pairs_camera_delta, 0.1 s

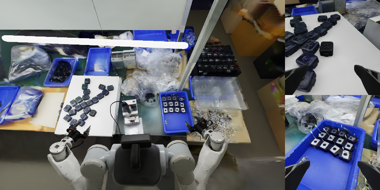R 365 193 1038, -36 -37 86, 88 -43 18, 82. L -436 228 1025, 28 -45 85, 94 30 -15, 82. Camera 1197, -1 -45 -89

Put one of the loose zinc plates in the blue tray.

R: position x=+3 y=+3 z=+3 rotation rx=-0.5 ry=+0.6 rz=-0.9
